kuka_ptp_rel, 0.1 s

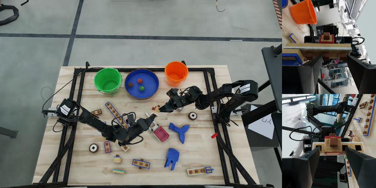R joints -16 91 18 74 -37 80, 3 -84 191, -35 94 3, 18 9 -98, 49. L joints -21 116 59 60 -59 -76, -44 -41 203, 59 -80 2, -17 -11 98, 45. Camera -297 9 1021, 43 1 -90, -1 -100 -2

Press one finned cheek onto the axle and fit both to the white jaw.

R: PTP_REL {A1 -0.26, A2 -0.55, A3 -0.25, A4 -0.22, A5 -0.26, A6 0.01}
R: GRIP(49.4)
L: GRIP(28.9)
